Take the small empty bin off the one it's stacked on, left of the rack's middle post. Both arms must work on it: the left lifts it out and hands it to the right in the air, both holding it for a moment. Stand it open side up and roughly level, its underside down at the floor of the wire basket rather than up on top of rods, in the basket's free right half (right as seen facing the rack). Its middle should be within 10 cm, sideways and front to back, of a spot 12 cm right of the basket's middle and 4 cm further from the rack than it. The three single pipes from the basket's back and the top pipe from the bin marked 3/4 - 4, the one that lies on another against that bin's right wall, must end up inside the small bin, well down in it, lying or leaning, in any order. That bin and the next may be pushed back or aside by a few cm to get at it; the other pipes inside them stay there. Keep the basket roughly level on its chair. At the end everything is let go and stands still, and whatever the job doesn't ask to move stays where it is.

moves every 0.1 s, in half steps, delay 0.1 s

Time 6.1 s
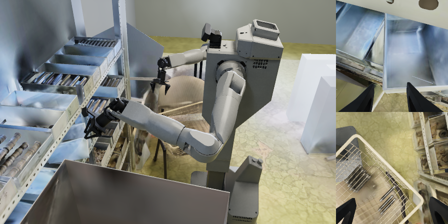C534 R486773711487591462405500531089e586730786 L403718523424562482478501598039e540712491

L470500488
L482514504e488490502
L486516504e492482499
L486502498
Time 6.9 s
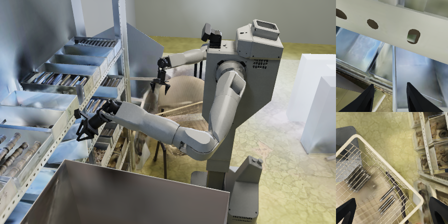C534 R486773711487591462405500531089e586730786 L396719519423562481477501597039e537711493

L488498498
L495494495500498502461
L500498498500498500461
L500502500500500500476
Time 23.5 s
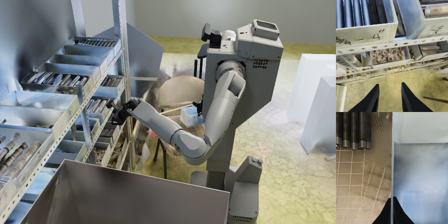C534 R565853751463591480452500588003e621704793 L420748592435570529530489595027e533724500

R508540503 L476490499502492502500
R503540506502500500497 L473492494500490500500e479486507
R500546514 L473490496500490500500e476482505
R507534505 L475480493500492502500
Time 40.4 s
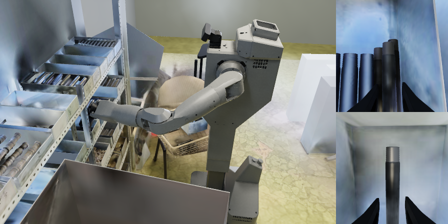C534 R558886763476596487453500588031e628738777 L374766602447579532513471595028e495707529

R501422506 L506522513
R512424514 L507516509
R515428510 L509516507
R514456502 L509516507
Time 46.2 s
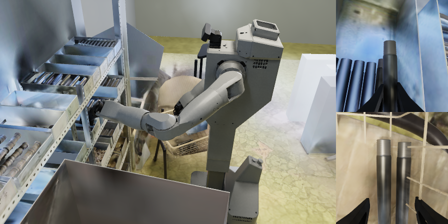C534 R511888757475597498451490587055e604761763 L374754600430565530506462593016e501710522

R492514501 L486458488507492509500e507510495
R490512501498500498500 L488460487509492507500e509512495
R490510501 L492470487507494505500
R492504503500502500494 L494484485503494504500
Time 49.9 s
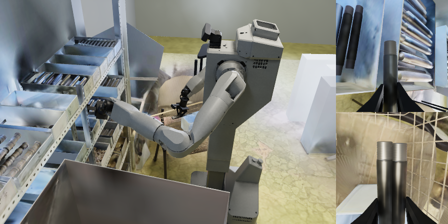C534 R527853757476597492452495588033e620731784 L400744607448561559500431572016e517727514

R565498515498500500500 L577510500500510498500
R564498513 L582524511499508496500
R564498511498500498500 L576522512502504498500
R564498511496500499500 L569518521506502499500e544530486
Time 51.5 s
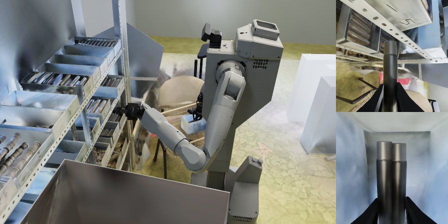C534 R561875763477597488453500588033e630729782 L437758634444546569503418557016e541756519

R490522497 L536530542507502495500
R488522502 L527524533506498497500
R487524506 L518514532506498501500e522534531
R492518499 L522512531e520530530
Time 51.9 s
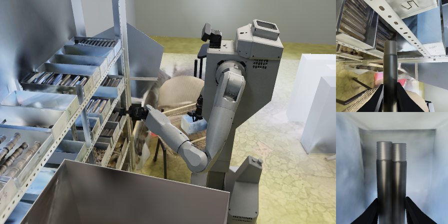C534 R560878764476596488453499588033e630734779 L441763639444545569501417555016e544762524

R493514495 L524514529506502497500
R495514497 L521514523504500497500
R492512499 L515510520
R492510501 L513508518504500499500
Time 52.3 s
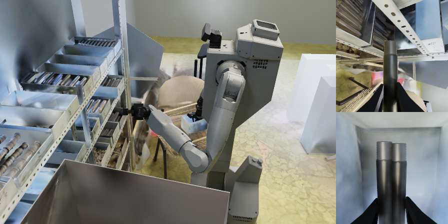C534 R560882763477596487452500588033e630737777 L444765644444544570501415553016e547766528

R494510501 L517508520
R496510499 L515510518504500499500
R496510501 L514510516
R494506499 L514508514
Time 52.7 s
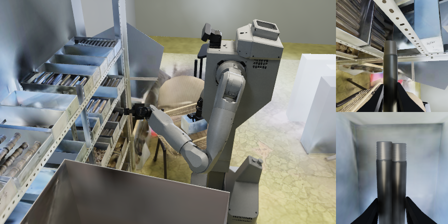C534 R560884764477597488453499588033e630739776 L445766646443542571501415552016e547767530

R490502499 L512504511
R492500499 L507502505
R494498501 L507502505
R496498501 L507502505
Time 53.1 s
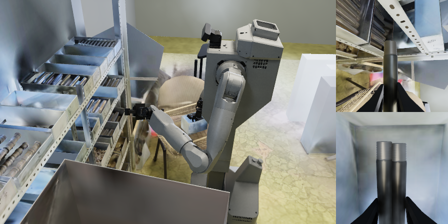C534 R559885763476596488453499588033e630740775 L445767647443542571501414552016e548768530

R496498501 L507502505
L505502505
L505502503
hold
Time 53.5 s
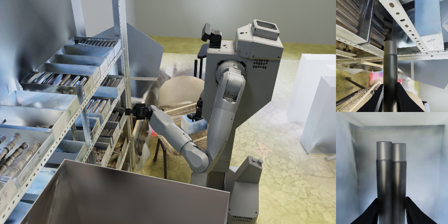C534 R559885763476596488453499588033e630740775 L446767648444542571501414551016e548768530

hold
hold
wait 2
R500500500500500500514 L513510518505502505500
R500500500500500500514 L525522537508506511500
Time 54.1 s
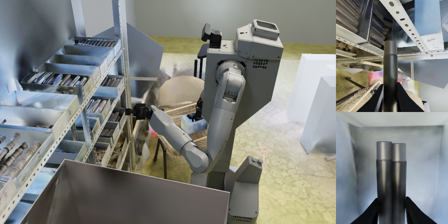C534 R559885763476596488453499588034e630740775 L446766648443541572502414551016e549768531

R500500500500500498510 L539538549508508513500
R504502497 L543544551506508513500
L539540549506506513500
L535534548508506513500
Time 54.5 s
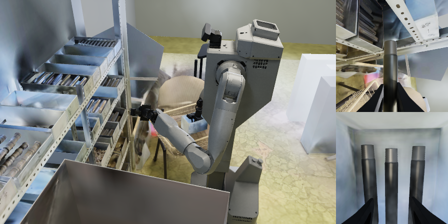C534 R558884764475596488453499588045e630739776 L455774659444530577515412545016e554772534

R502472502 L533532550508506515500e531526532
R500444502 L535534548508506515500e531526534
R503424506 L532532544508506511500
R508424513 L531534538505506507500
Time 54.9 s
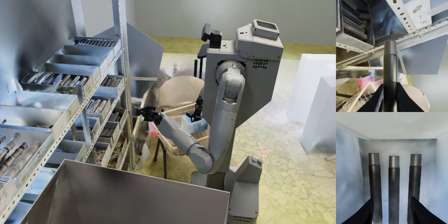C534 R556875762474596487453500588045e629733780 L462779669445519582528412539016e559776539

R513428506 L522524531503504508500
R514458500 L508512517503500506500
R510456499498500498500 L511510521503502508500
R502442498 L516516526503504510500
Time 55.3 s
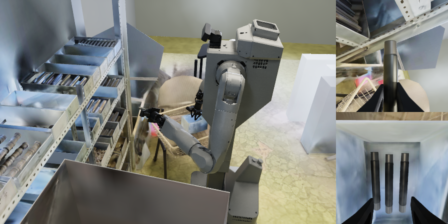C534 R556865764475596488453499588045e627721786 L466783673446515583532413536016e561778542

R503426492496500501500 L523524533503504510500
R498452502 L515516522e513510518
R493458495498500502500 L513512520505502505500
R487452482492504503500 L515516524505504509500
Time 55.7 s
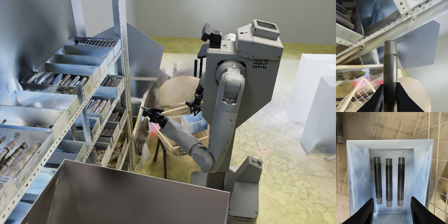C534 R553853764472595487455499589045e622707792 L469785679448508585540414532016e562780545

R482438468489502506500 L523524533503504510500
R485460490 L517518524
R474466489495502505500 L513514520503502504500
R468464474489508508500 L513512524505504509500
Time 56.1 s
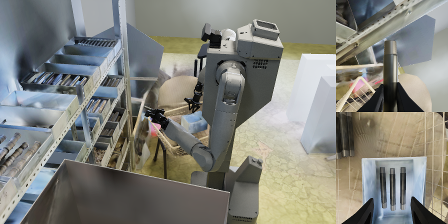C534 R549844760468593482456502590045e616700795 L473789684450505587544415530016e564781548

R463456463485506510500 L519522534506504511500
R475470479491502505500 L515516524503502506500e509510523
R471470482493504505500 L513514522503502506500
R462462473489508510500 L516510526505504509500
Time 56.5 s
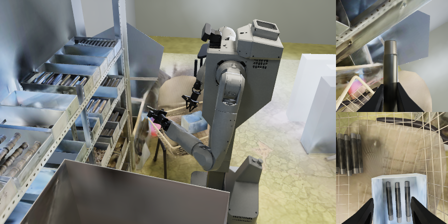C534 R542837754462589476460507591045e613695796 L477792689453498588550417525016e565783552

R453454464486506512500 L521522533505504509500
R469470478491504507500 L513516524
R467470480491504507500 L511514523503502506500
R458462471487506510500 L511510525503502510500
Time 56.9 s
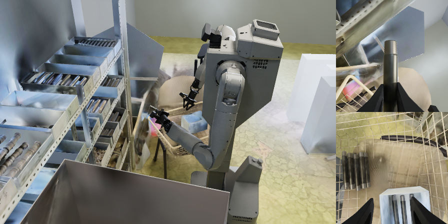C534 R535830749455585471463512592045e610693796 L481796694455493589555419521016e566784556

R449452465486506512500 L519518534504504512500
R467468478491504507500 L516514526503504506500
R467470480491504509500 L511512523503502506500e508508527
R460462471487506510500 L512510527505502509500e508508531
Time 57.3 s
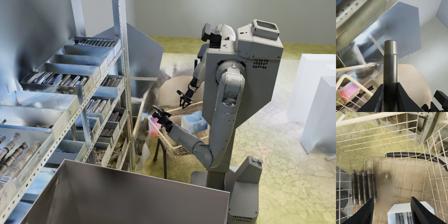C534 R527823744448579466465516592045e609692797 L485799699459489590561423518016e566785561

R451454464486508512500 L519520534505502509500
R466468474491504507500 L520518526503504506500
R464468477491504507500 L518514526503504506500
R460464471487508510500 L514514526503502510500
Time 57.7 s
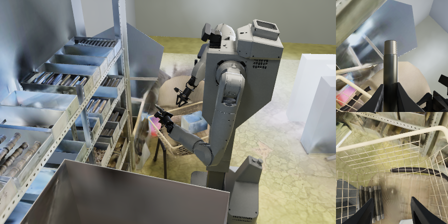C534 R520816739443573463466520592045e609692797 L489802704461484591565425514016e567786565

R453456464484508512500 L517518534504504512500
R468468472489504508500 L514512526503504506500
R466468476491504507500 L511510525503502506500
R464466475489506510500 L511510525505502509500
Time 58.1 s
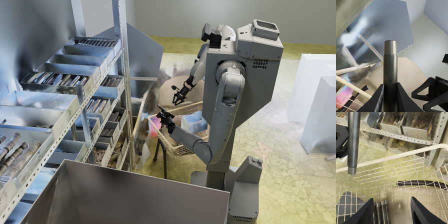C534 R512809733437566460469526591045e610695796 L493805709465479591570429511016e567787570

R462464471487508510500 L514512526503502510500
R468470476489506508500 L513512524503502506500
R480482485493504505500 L506506515
R484486488494504503500 L504504516503502504500
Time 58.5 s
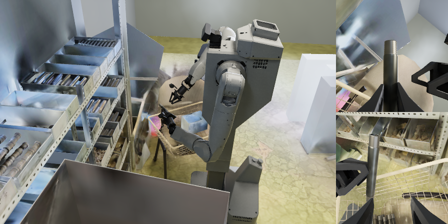C534 R506803729432560458470530591045e611698796 L496808713467476591573432508016e567788574

R486486488494504503500 L504504516503502506500
R484486488494502503500 L504508516501502506500
R487488492 L506506515e505502522
R489490493496502503500 L506504513503502504500e507502519
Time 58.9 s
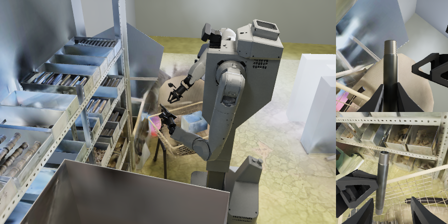C534 R503800727430557457471532590045e613700795 L498810716470474592575434506016e567788578

R489490491 L504502514
R488490489496502503500 L506508513501500504500
R491490491496502503500 L505508509
R495494495 L505504505
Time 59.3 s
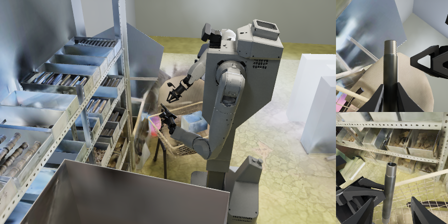C534 R501799726429556457471533590045e613702795 L498811718471472592576436505016e567788580

hold
hold
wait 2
R489508493496504499500
R485510492496504499500
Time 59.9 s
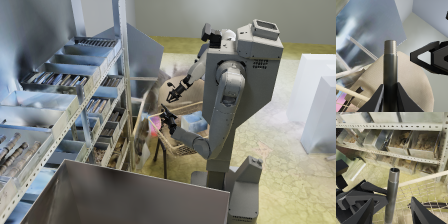C534 R501799725429555456472534590045e615705794 L499811718471472592577436505016e567788581

R478516487494506499500
R476520489495504497500
R479512495
R483510492496504501500
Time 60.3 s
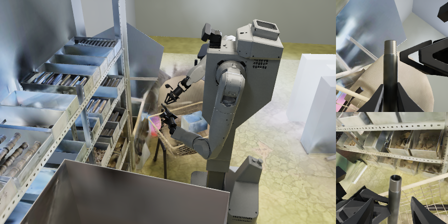C534 R497801722428555456475538589045e618715791 L499811718471472592577436505016e567788581

R485512496
R483512496498502498500
R489512493497502496500
R487510496498502498500
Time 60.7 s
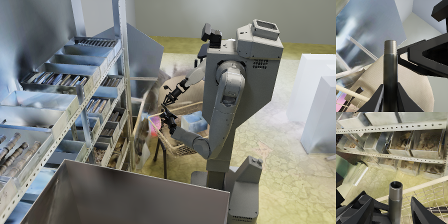C534 R494803721428555457476540589045e619722788 L499811718471472592577436505016e567788581

R487510496498502500500
R489512495498504498500
R494510497
R496504501498500500494
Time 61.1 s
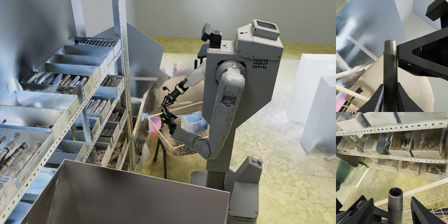C534 R492804720428554457478541588045e619726786 L499811718471472592577436505016e567788581

R501504504500500500494
R501504504502500500488
R502504502502500498488
R500502502500500500488
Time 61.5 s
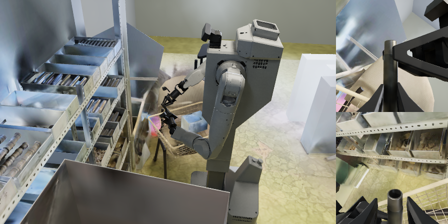C534 R492805720428554457479542588029e619727786 L499811718471472592577436505016e567788581

R500502502500500500488
R502502500500500500488
R502502500500500500489
R502502500500500500490
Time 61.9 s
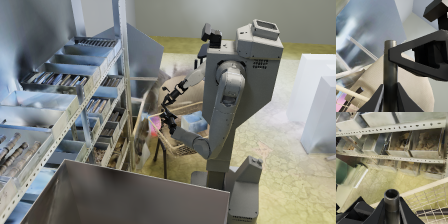C534 R491805721428554458479541589017e619727786 L499811718471472592577436505016e567788581

R502502500500500500494
R502500498500500500494
R500500500500500500494
R500500500500500500504
